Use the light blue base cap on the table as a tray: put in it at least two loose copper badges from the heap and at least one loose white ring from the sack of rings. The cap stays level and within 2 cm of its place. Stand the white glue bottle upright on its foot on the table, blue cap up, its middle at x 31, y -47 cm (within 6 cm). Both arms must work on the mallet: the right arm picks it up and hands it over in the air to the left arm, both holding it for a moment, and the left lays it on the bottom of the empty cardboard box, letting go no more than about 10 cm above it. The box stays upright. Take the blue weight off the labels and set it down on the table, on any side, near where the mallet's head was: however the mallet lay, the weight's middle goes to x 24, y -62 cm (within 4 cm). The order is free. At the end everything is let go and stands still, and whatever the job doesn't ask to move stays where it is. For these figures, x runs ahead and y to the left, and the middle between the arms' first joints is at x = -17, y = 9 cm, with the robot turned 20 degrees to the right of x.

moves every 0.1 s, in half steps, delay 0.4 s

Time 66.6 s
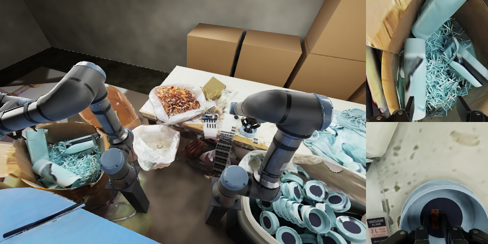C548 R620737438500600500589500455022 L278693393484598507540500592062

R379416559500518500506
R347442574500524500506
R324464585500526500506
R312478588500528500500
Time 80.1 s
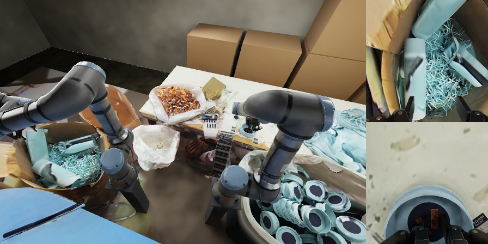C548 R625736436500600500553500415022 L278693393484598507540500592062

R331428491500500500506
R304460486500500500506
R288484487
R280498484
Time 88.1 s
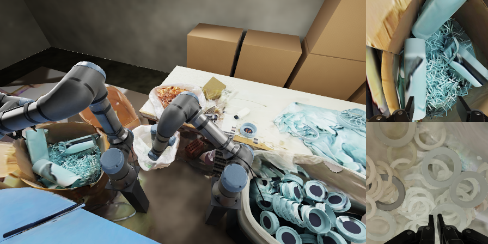C548 R447804430492600496537499407009 L278693393484598507540500592062

R538278501
R548276497
R556278494500498500491
R567282491
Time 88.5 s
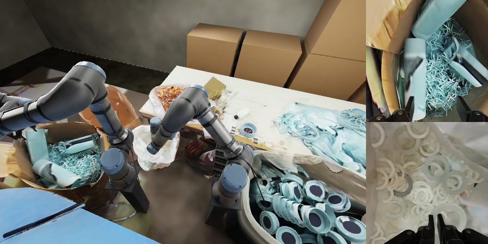C548 R449784430492600496537500407009 L278693393484598507540500592062

R577284485500496500491
R594292479500494502491
R608300475500492502491
R629318466500490502491
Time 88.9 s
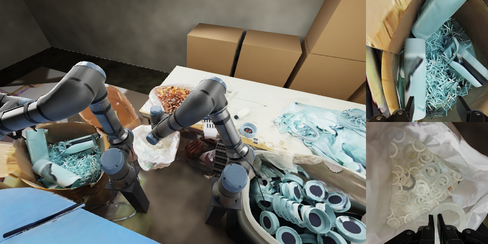C548 R454757430492600496537500407009 L278693393484598507540500592062

R646334458500490500491
R667362451500488500491
R682386447500488500491
R700418454500488500491
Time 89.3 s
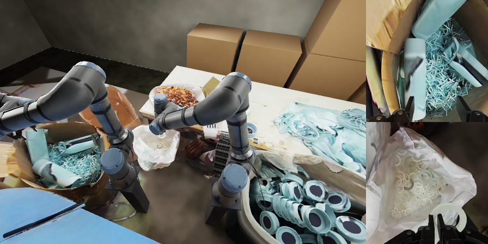C548 R464732428492600496539500408009 L278693393484598507540500592062

R711440463500488500491
R719462478500490500491
R723478492500490500491
R725490504500490500491
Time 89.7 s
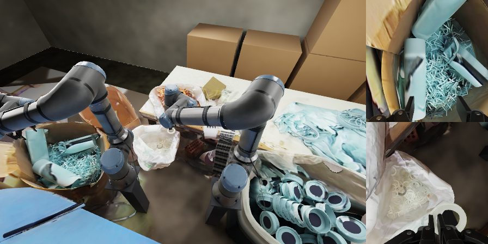C548 R483714423492600496544500410009 L278693393484598507540500592062

R726498513500490500491
R725506524500492500491
R724510530500492500491
R723514534500492500491
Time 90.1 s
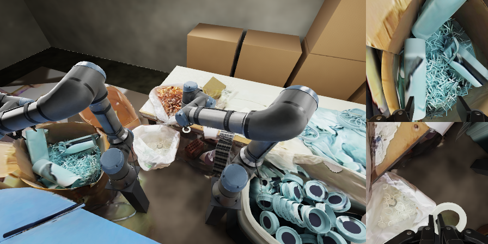C548 R508708421492600495548500412009 L278693393484598507540500592062

R723516536500492500491
R723518538500494500491
R724520540500494500491
R724518542500494500491
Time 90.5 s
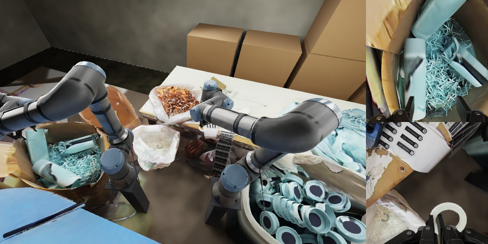C548 R535709424493600495551500414009 L278693393484598507540500592062

R722518542502494500491
R722518542502492500491
R724518542502492500491
R724520542500492500491
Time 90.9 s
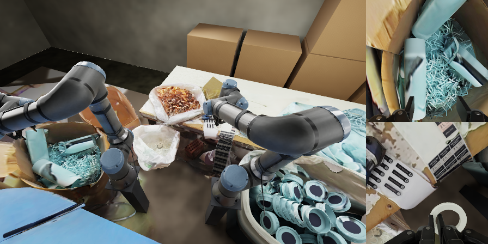C548 R562711429493600495553499415009 L278693393484598507540500592062

R724522542500494500491
R699548537
R674576531500496500491
R622600522
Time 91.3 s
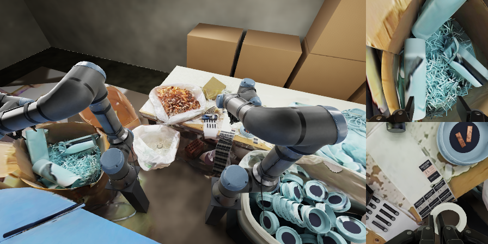C548 R588713434493600495556500417009 L278693393484598507540500592062

R581616513
R545610506
R524600501
R512572498
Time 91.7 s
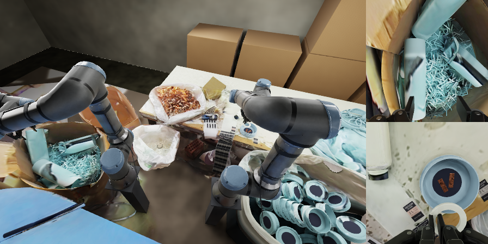C548 R613718439493600495557500418009 L278693393484598507540500592062

R506546497
R504526497
R502512498
R502504498
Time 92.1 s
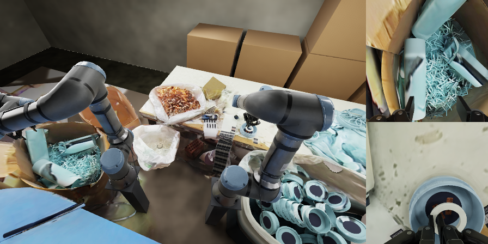C548 R620731441493600495558500418009 L278693393484598507540500592062

hold
hold
R500496498
R500496498
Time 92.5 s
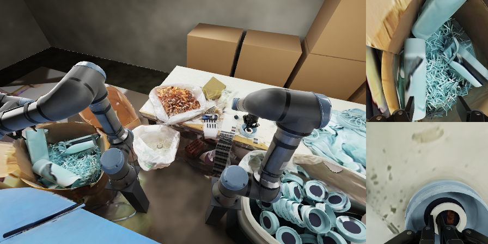C548 R620736441493600495558500418009 L278693393484598507540500592062

R500496498
R500496498
R500496500
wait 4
R500498500500500500514
R500498500500500500513
R500498500500500500513
R500498502500500500513
R500470502500500500509
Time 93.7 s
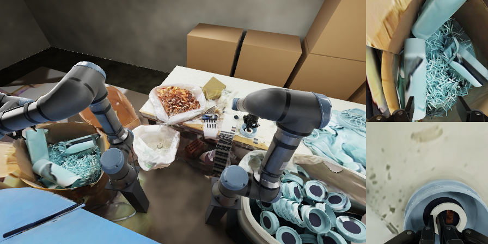C548 R620736440493600495558500419009 L278693393484598507540500592062

R500442502
R493406521509500489509
R485380540515500480509
R467390581531500457530
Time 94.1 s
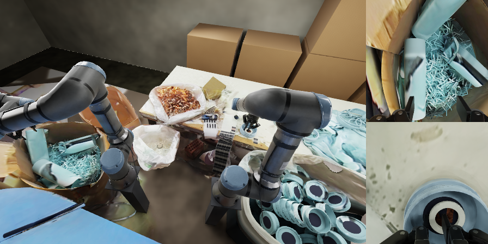C548 R620736440493600495558500419022 L278693393484598507540500592062

R454406617544500439530
R443432641553500428540
R436450654558500421540
R447476643553500430538
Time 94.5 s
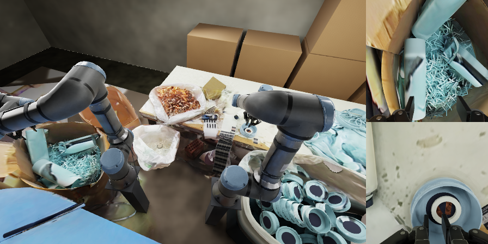C548 R620726442497600497558500419025 L278693393484598507540500592062

R459496625546500441527
R485528595531500459518
R508554572519500475510
R514550544510500486500
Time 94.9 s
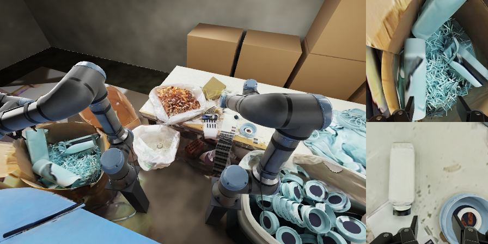C548 R614717458525595516558499419057 L278693393484598507540500592062

R514542526505500493500
R508526513
R505516505
R502510502
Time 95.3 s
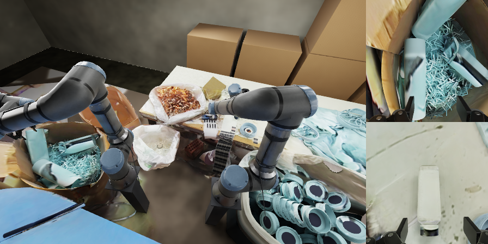C548 R612719471543585530558500419079 L278693393484598507540500592062

R502508500
R502506500
R500504500
R500504500
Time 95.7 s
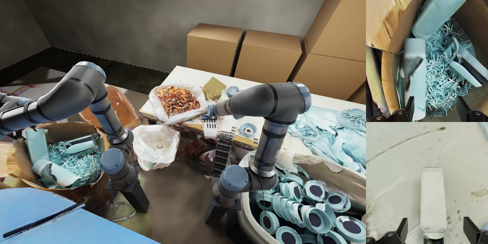C548 R613722473544584532558500419079 L278693393484598507540500592062

R500504500
R500504500
R500504500
R500504500
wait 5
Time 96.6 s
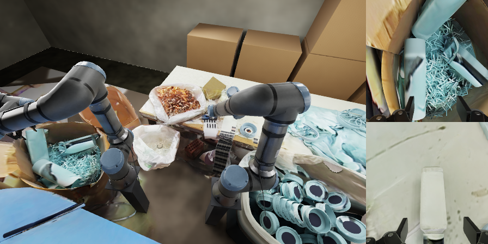C548 R613723473545584532558500419079 L278693393484598507540500592062

R507512505
R516524512
R523536517
R527544521
R527550521
R529552522
R527550521
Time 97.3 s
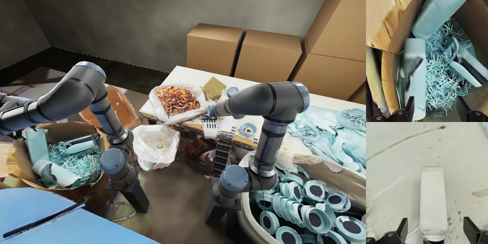C548 R614724474545584532558500419079 L278693393484598507540500592062

R525546519
R522540515
R518536514
R514526510
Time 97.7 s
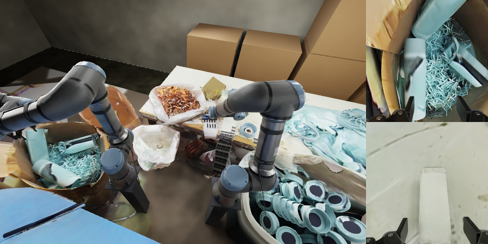C548 R617730476545584532558500419079 L278693393484598507540500592062

R509518507
R505510503500500500460
R502506502500500500460
R500502502500500500460
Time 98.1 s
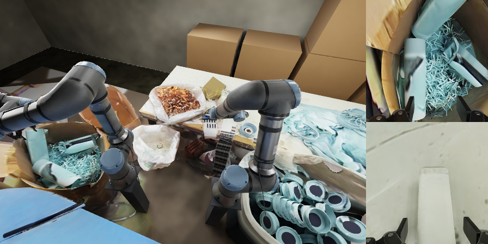C548 R620735478545584532558500419079 L278693393484598507540500592062

hold
R500500502500500500460
R500500500500500500460
R500500500500500500460
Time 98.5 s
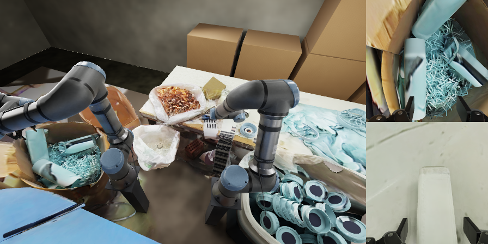C548 R621737479545584532558500419074 L278693393484598507540500592062

R500500500500500500460
R500500500500500500460
R500472500500502502490
R500442500
